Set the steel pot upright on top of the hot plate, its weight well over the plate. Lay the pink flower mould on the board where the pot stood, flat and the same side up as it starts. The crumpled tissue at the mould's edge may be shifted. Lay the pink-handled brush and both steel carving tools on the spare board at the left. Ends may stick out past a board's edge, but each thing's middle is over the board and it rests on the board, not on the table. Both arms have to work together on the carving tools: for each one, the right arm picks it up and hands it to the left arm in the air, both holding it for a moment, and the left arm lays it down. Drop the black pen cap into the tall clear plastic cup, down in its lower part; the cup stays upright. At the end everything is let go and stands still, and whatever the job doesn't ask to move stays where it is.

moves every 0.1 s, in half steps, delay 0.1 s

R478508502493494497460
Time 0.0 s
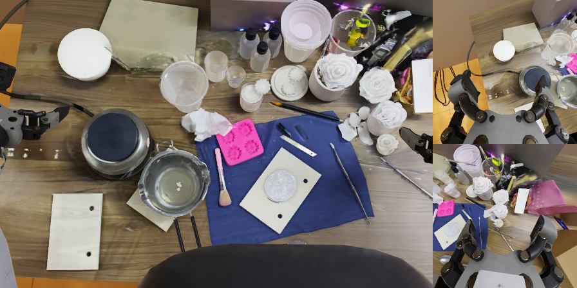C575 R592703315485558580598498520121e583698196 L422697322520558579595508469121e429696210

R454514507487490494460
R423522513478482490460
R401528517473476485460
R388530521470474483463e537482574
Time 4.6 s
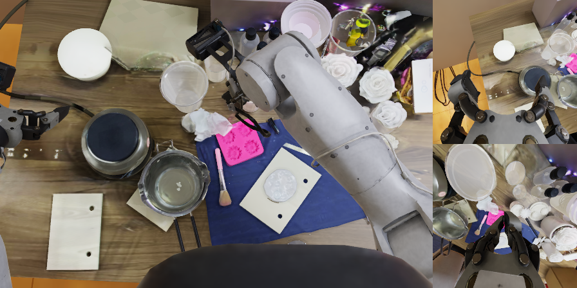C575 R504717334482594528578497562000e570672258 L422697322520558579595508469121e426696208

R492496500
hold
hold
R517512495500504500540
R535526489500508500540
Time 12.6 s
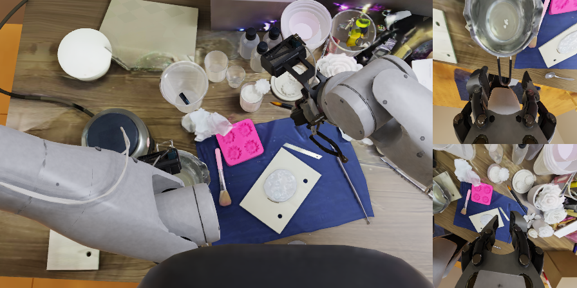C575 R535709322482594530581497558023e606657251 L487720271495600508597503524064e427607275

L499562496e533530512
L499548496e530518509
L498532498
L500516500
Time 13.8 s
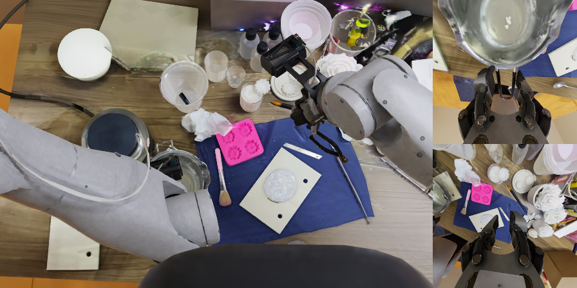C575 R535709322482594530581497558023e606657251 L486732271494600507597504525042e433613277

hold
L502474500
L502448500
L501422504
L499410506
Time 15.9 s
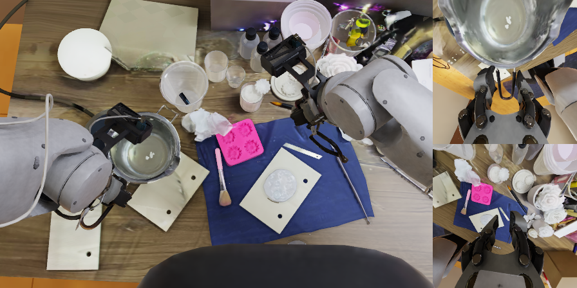C575 R535709322482594530581497558023e606657251 L454707284503600508578503438042e413581256

L458498535502530500490
L458498535500532500490
L460500536502532502490
L462500538502530502490
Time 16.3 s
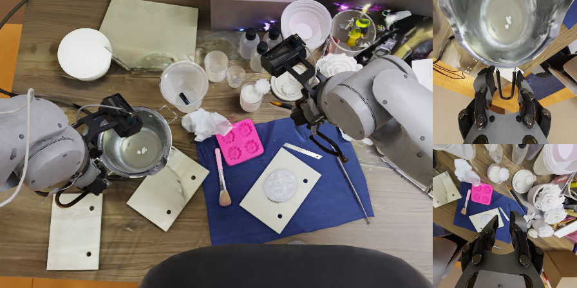C575 R535709322482594530581497558023e606657251 L447707290505600508563503422042e412581255

L464500537500532500490
L463500540502532500490
L465502541502530500490e480520504
L467502539500530500490e481522506
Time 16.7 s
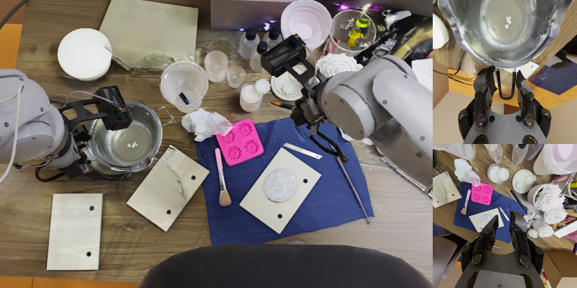C575 R535709322482594530581497558023e606657251 L439707297507600507541503409042e410583256

L469502540502532500490
L469500542502532500490
L469502540500532500490
L471502542502532500490
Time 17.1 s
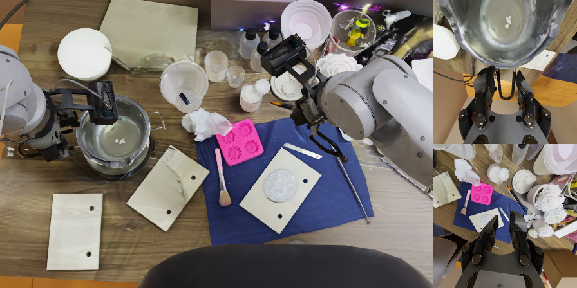C575 R535709322482594530581497558023e606657251 L431707304507600504518503402042e408587258

L479516530502522498490
L486528523502514498490
L494530509500508500490
L500526502
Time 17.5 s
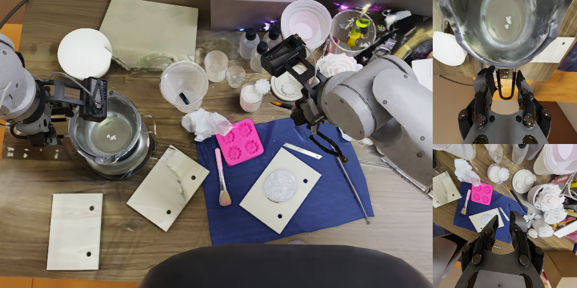C575 R535709322482594530581497558023e606657251 L427711310508600504503504400042e407592261

L504516501
L502508502
L502502502500500498522
L504500501500500498522
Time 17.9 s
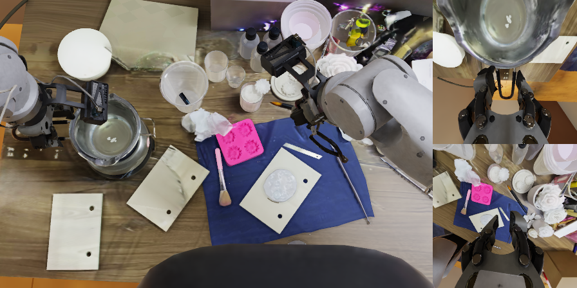C575 R535709322482594530581497558023e606657251 L426714310508600504502503400042e407594262

L504500501500500498519
hold
hold
hold
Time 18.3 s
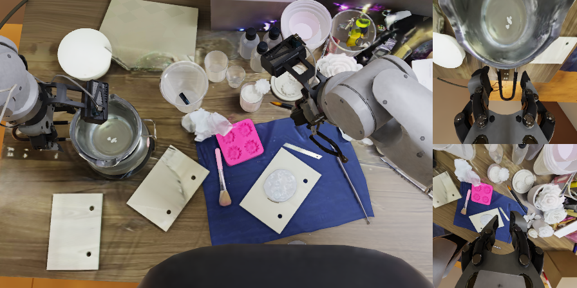C575 R535709322482594530581497558023e606657251 L426714310509600503502503400062e407594262

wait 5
L503472495
L504446491
L532436478504478497478
L560442460505456495478
L578468449503448495486
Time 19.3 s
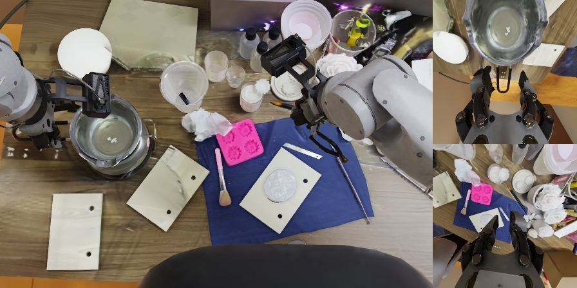C575 R535709322482594530581497558023e606657251 L432704307511599506514505401049e407588257

L582492450503446495500
L586504447501444494500e499496496
L588506451500444492500e494508503
L596514457502444491500
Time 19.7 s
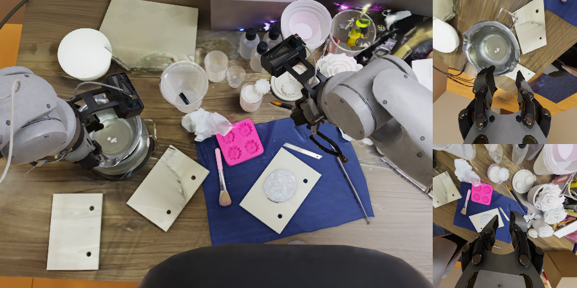C575 R535709322482594530581497558023e606657251 L449702299510598514555507417041e409583255

L595522462503444493500
L598530467501446494500
L599538473501446496500
L601546483501446496500e535590569
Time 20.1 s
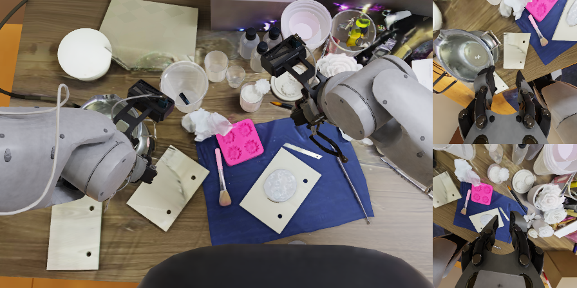C575 R535709322482594530581497558023e606657251 L469707294506597522586506449041e414589262

L604552488499444496500e542608569
L604558492499442496500
L605562494501444496500
L599576494499448496500
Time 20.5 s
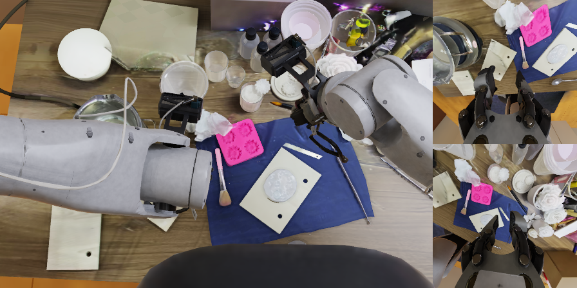C575 R535709322482594530581497558023e606657251 L489717295497596526599506491041e424609274

L592586493499450496500e604598521
L552578494500472498500
L515566495
L496538499e524506499
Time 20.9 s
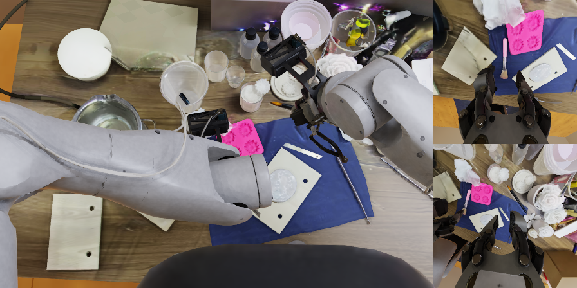C575 R535709322482594530581497558023e606657251 L504732295493596526598503518041e438627279

L497514494e518490501
hold
hold
hold
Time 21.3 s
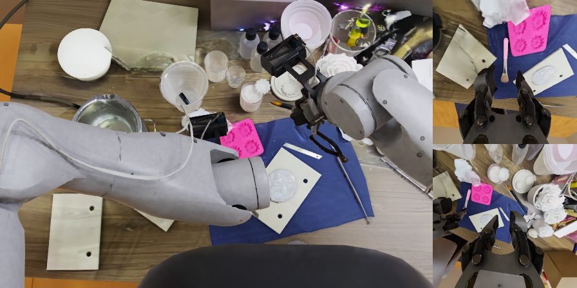C575 R535709322482594530581497558023e606657251 L504735295492596525598503518041e441628279

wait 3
L501528496500504502482
L503554493500506500482
L500558490498506500489
L499546494e538502499
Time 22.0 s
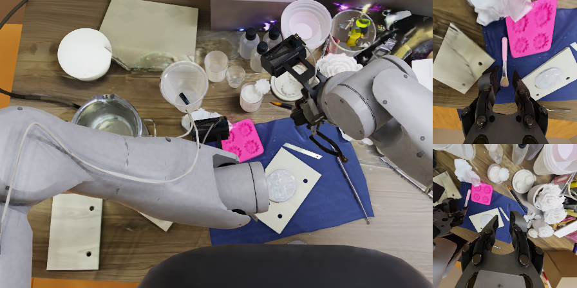C575 R535709322482594530581497558023e606657251 L504741294493596526599503515024e443631279

L502526498e542482498
L494508503
L497500505502500502477
L500502502500500500477
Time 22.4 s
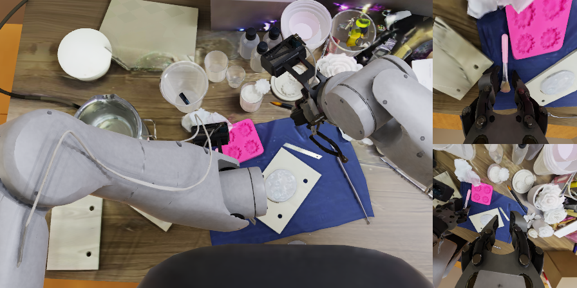C575 R535709322482594530581497558023e606657251 L504746293493596525599504515012e449630278

L500502500500500500489e518484499
L500500500500500500493e516484499
L498500500500502502493
L498500500500500500493
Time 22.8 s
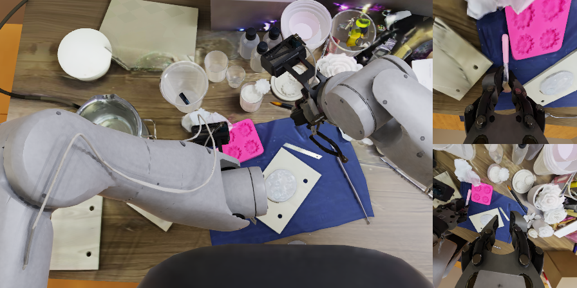C575 R535709322482594530581497558023e606657251 L504746294493596525599504515008e450629278

hold
hold
hold
hold
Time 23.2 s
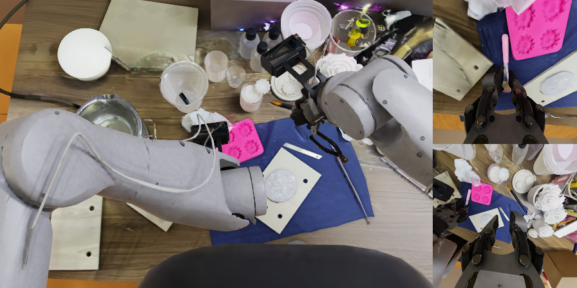C575 R535709322482594530581497558023e606657251 L504746294493596525599503515008e450629278

hold
hold
L500474498
L500448498
L477424494502518500493
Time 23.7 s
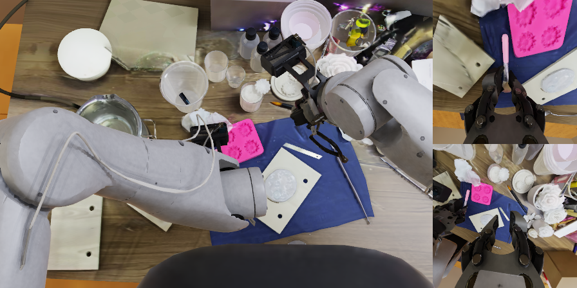C575 R535709322482594530581497558023e606657251 L503743293492597525599504515008e449625278

Re507480505 L454412482502534500493e456392492
Re507476505 L425442469500546500493e447400488
R504498501 L408474467502556502493
L396496459500558502493
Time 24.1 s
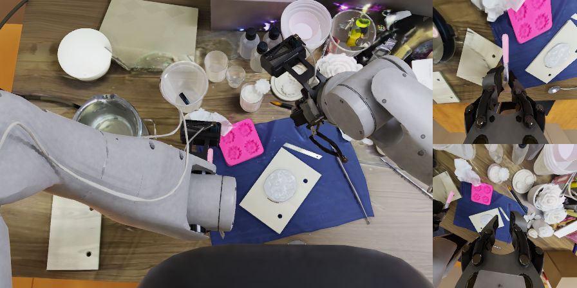C575 R535709322482594530581497558023e607655252 L494730288501596527599503487008e441609277

L400498458500556502493
L398498458501556504493
Re507476505 L398500458500556502493e457462480
Re507474505 L396500459500556502493e457468480
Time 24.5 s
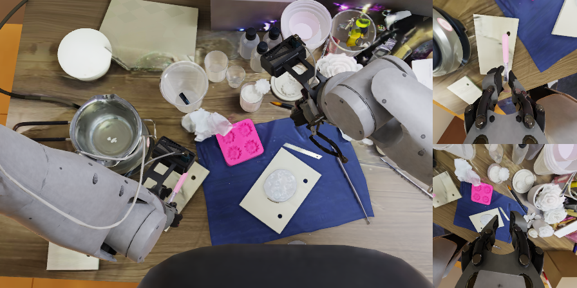C575 R535710322482594529581498558023e607654252 L471730277514596524580503441008e432598273

R505498503 L398500458498554502493
L398500458501554504493
L399500460503556504493
R516512489498504498516 L400502456500556502493
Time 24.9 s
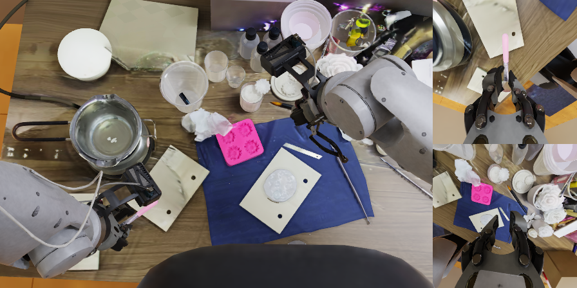C575 R535709322483594530581497558024e608652252 L454730269521596517553503415008e428594270

R532524478496508499516 L400502458500556502493e487500498
R556540461493514495510e535492469 L398508458501556504493e484512503
R573554447489518494500e541492460 L401514460500554502493
R585560443489520494500 L431546470498536502493
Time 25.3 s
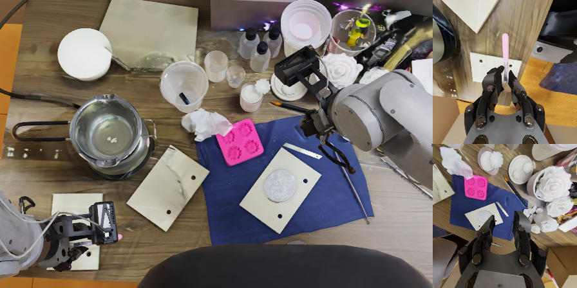C575 R543715317486595528585497552039e612651248 L433731260526596508513504401008e427595271

R587562443489522494500 L460574483498520502493
R577572443489520494500 L488566488498510498493
R564576451489516496500 L499546494e477544508
R535568471493508497500 L504522499500500500519e484520501
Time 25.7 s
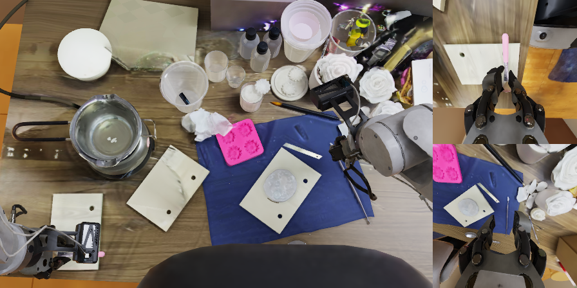C575 R558727308493597523592497540039e619652239 L425742257526597503499504400008e426606275

R514558487 L504508501500500500519
R501532496 L504502501500500498515
R497512496
R498502500
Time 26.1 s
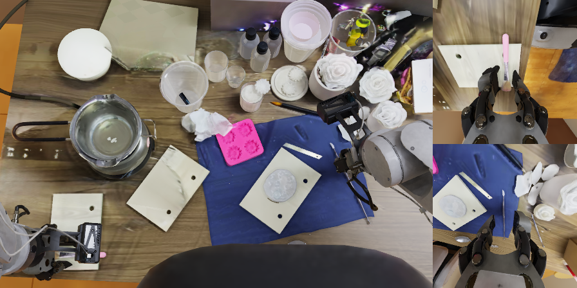C575 R562736305495598521593496537039e620654237 L425744257525597503499503400025e424608275

hold
hold
hold
hold
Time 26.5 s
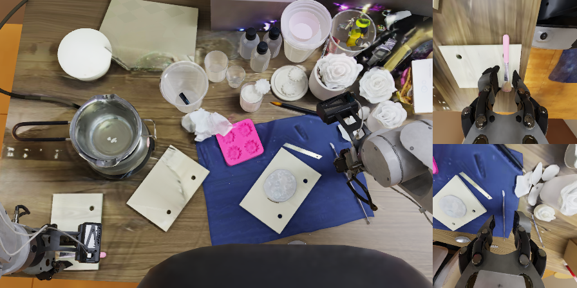C575 R562736305495598521593496538039e619655237 L425744257526597503499503400025e424608275

hold
R497528496500500500478 L500480500
R497554494500500500478 L500460500
R498558490498500498486 L498436500
R500546492 L496422501
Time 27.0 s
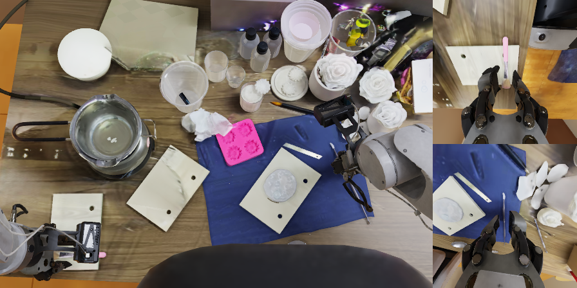C575 R561742305495598521593496537019e618656237 L426739256527596503499503400025e425603273

R499526496 L496434503
R499512496 L497450505
R500504500500500500482 L498474502e497470484
R500504500500500500482 L496490503e492486491
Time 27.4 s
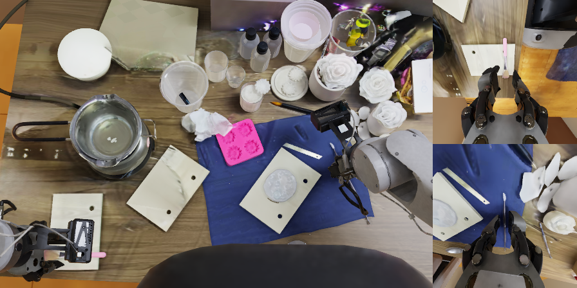C575 R561747304495598521593496537013e617658238 L426728257526596503499503400025e427592269

R502502498500500500493
R502502498500500500495
R502502498500500500495
R500502498500500500495
R500478498 L518492507498494490507
R500452498 L536484516494488481507
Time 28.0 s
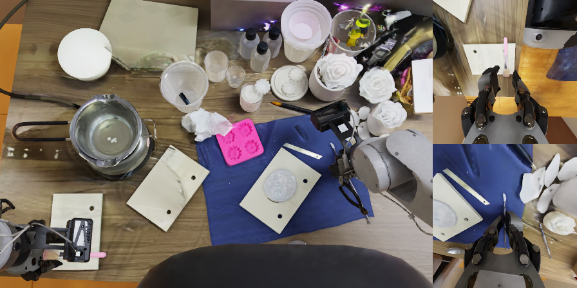C575 R561746304495598520592497538006e618657237 L427726256529596502500502400028e425591268

R485416505505504507495 L557476532492480467500
R469390510513506514495 L575468543490474457500
R440394507521508525495 L580466548489470453500
R416408506529510533495 L583464549489470451500e436522484
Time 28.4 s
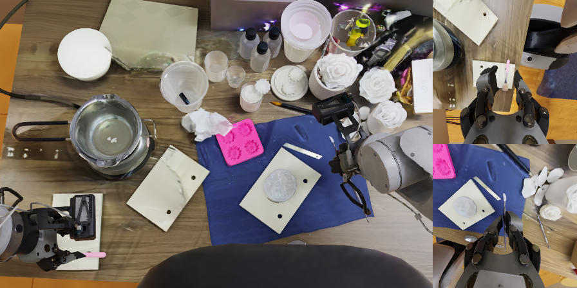C575 R556730305489596526594502535006e621655235 L439721262551586501515492401032e418591266

R400424501532510539495e509524464 L582466547489470451500e434534486
R396432497532512541495e502538465 L584468547489470451500
R391438494531512543495 L584470545487470452500
R389438493531512543495 L584472545486470450500
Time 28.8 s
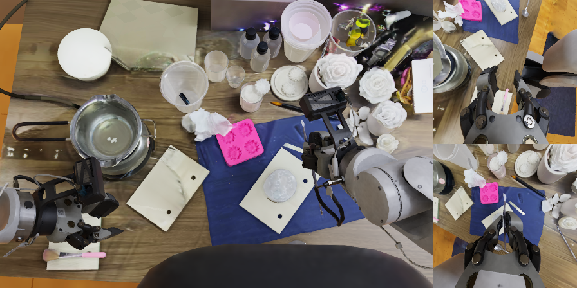C575 R534712306465577553593523529006e621660228 L458713272579560509532472409032e406600264

R387438493531512543495 L582474547486472450500
R385438493531510543495 L582478546487472452500e466582502
R389442493528510541495 L580480546487472454500e472586501
R395442493526510540495e432588482 L576478545487472454500
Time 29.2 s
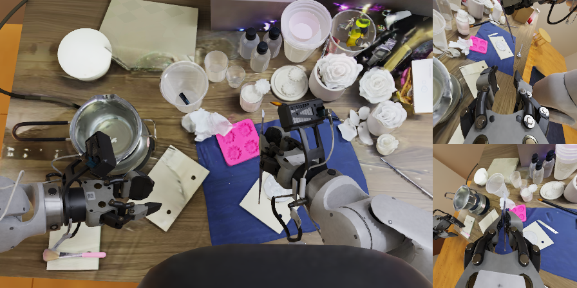C575 R515700306452552571587541528006e616670226 L473709280592534521536454419032e401612265

R417456493520506531495e437574481 L559486532489478463500
R438470494513506524495 L543492520491486475500
R469486498506504511495 L522496510496494489500
R487496498 L509500502
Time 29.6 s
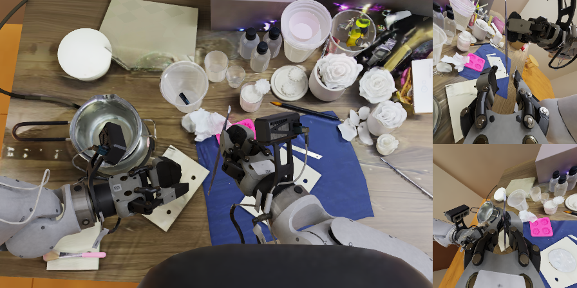C575 R500691305447531579579553531006e606682223 L484706286594514532534441427032e401624266

hold
hold
hold
hold
L526502507500498500490
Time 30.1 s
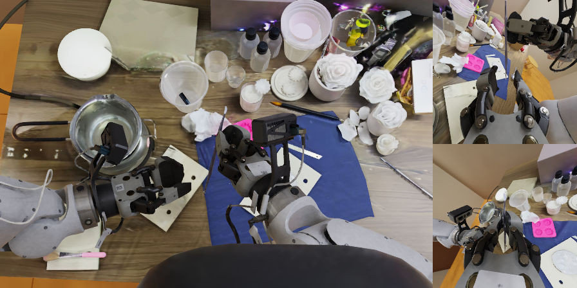C575 R500692305448531579579553531006e605683223 L484706286594514532534441427032e402625267

L553504512500500500490
L559502509500502498494
L549504509
L525504505500500500477e504512501
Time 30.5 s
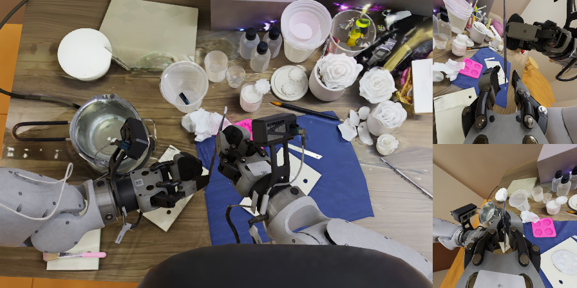C575 R500692305448532579579553531005e605683223 L493706289593514533534440427023e406627269

L508502500500502500477e493506497
L498500500500500500489
L500500498500500500495
L500500498500500500495
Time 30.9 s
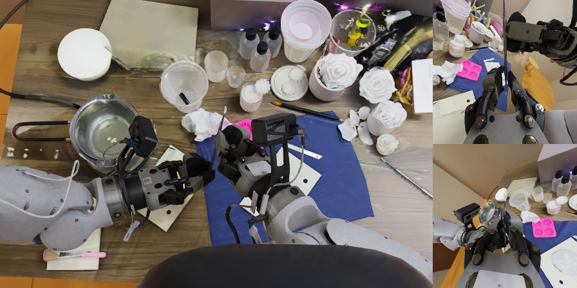C575 R500692305448532579579553531005e605683223 L495707289593514533534441427006e406628270

L500500498498500500495
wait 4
R502500500500500500528
R502500498500500500528
R514492479500500500520
